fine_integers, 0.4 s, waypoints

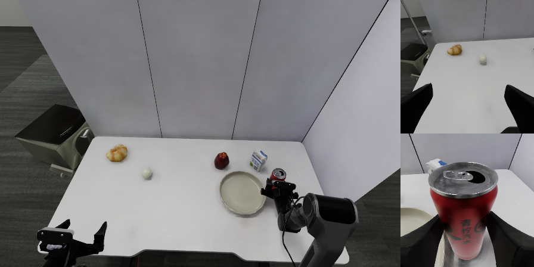R 388 -345 85, 93 -9 -36, -10 -100 0, 56. L 120 312 259, 88 4 -47, 0 -100 -7, 100. Camera -73 -28 881, 68 2 -73, 4 -100 1
38772,-34456,8510,25456,-1243,17371,5644,11951,31162,25890,-26391,501,-15823,9980

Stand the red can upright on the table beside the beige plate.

38821,-34840,8416,25319,-1315,17418,5104,11957,31155,25900,-26392,501,-15830,9980
